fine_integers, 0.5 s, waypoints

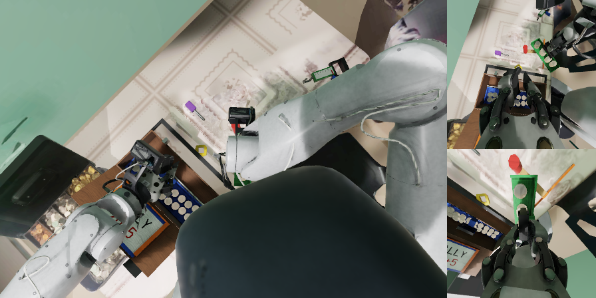R 288 -75 178, 14 -5 -99, -34 -94 0, 18. L 312 112 268, 42 -69 -59, -79 -59 14, 4. Camera 190 20 1054, 15 -5 -99, -32 -95 0
28789,-7493,17824,30594,-5329,2270,1815,31172,11248,26804,21970,-10078,10207,350

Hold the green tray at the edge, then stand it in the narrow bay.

30520,6172,18398,31214,4048,2358,0,23080,28725,25552,21729,-8655,13292,254
